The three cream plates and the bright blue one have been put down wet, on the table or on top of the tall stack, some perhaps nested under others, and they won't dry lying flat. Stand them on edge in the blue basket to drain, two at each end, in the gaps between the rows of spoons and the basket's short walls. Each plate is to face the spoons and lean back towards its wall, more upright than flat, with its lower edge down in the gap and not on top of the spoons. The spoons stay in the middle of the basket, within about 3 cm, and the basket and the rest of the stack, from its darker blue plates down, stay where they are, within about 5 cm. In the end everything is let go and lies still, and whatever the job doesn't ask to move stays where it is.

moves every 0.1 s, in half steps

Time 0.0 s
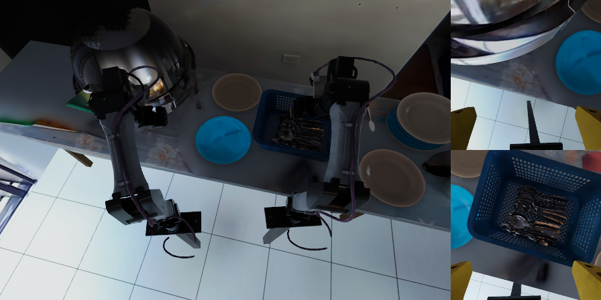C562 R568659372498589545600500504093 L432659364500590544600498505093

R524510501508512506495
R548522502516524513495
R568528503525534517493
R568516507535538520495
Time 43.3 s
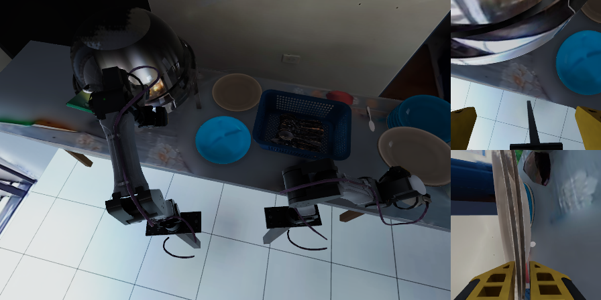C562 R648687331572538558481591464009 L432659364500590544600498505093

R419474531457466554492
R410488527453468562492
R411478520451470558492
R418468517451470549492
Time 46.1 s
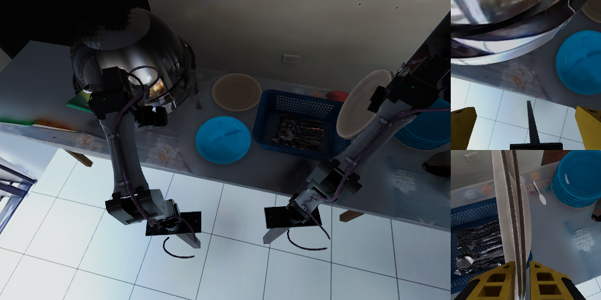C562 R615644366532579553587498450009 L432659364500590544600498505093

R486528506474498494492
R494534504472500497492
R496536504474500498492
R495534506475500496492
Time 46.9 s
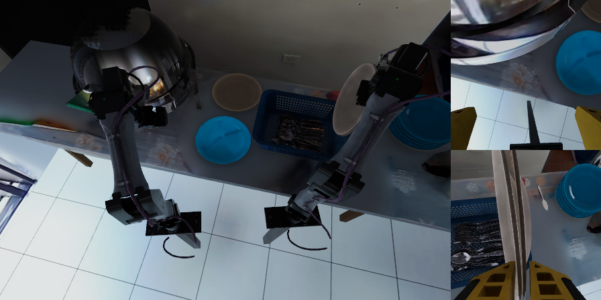C562 R609643372535579551590486459009 L432659364500590544600498505093

R502534505476502499492
R504536502478504500492
R507538495477506502492
R510540489478508504492
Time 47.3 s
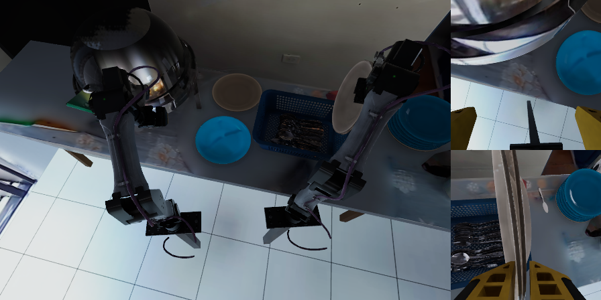C562 R608642374535578551591484462009 L432659364500590544600498505093

R512540490478508504492
R510540489478508504492
R510540489479508505492
R508536488480506504492
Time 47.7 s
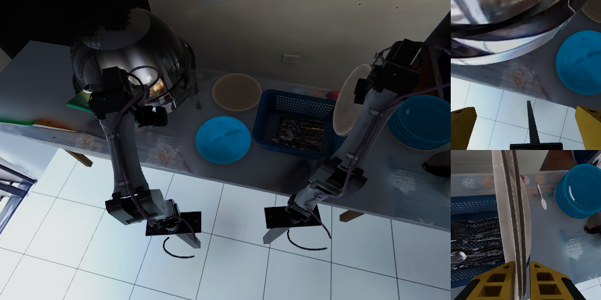C562 R609645373536581547590482461009 L432659364500590544600498505093

R503526490487504504492
R500514491492502503492
R498506495
R496502498
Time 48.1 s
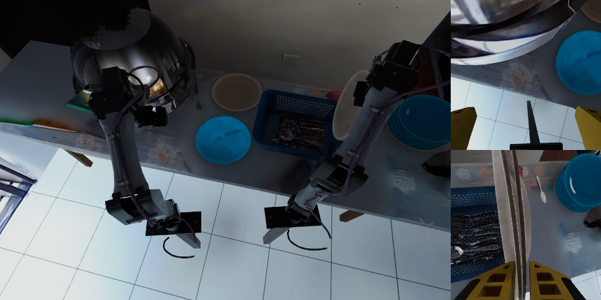C562 R610647372536583542590481461009 L432659364500590544600498505093

hold
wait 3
R504520506497500501492
R506538510493500501492
R504568515487500500492
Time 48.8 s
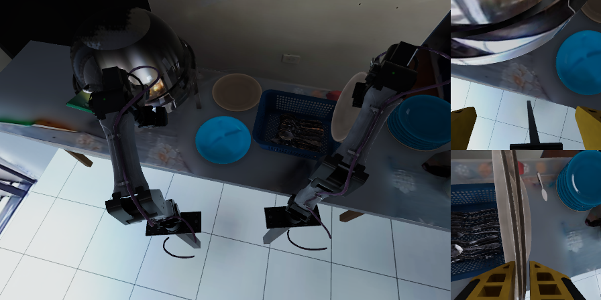C562 R609650372534585540591481462009 L432659364500590544600498505093

R501582521486498497492
R502562519492500494492
R505546516499500493492
R511530514504504491492
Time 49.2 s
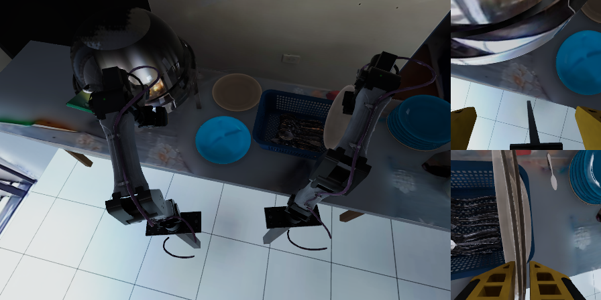C562 R608664375532589532592480466009 L432659364500590544600498505093

R510528512504504491492
R506514505506502492492
R504508502506502492492
R504506500508502493492
